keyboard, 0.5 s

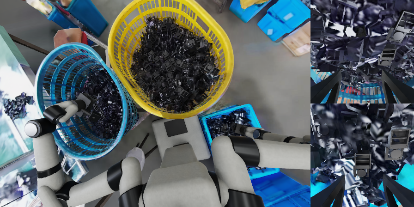R 452 926 -146, -1 100 0, -96 -1 27, 51. L -457 502 32, -10 98 16, -63 7 -77, 56. Camera 1256, -20 98 5, 98 20 0

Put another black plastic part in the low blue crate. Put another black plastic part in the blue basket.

R> a1 r13 q1 L> d107 r72 w19 i6 l2
